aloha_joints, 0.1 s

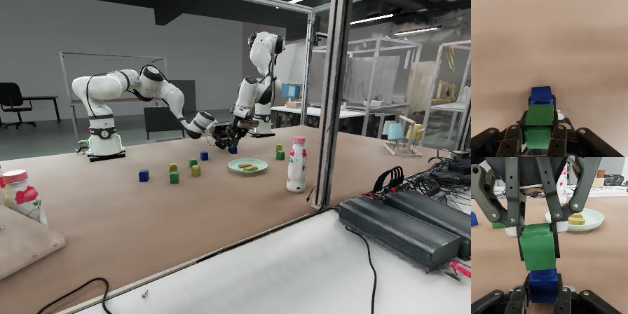R joints -50 -79 124 -100 -21 145 122, 296 86 19, 94 0 -34, 0 -100 0, 32. L joints -29 25 -20 -122 -12 137 -38, 306 89 68, -30 -10 -95, 1 -100 10, 32. Camera 1441 -610 386, -81 51 -29, 53 85 0
[-0.513, 0.433, -0.349, -2.137, -0.210, 2.386, -0.658, 0.36, -0.867, -1.376, 2.157, -1.745, -0.363, 2.532, 2.128, 0.36]

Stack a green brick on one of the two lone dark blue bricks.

[-0.515, 0.443, -0.343, -2.143, -0.210, 2.401, -0.669, 0.00, -0.867, -1.376, 2.157, -1.745, -0.363, 2.532, 2.128, 0.00]
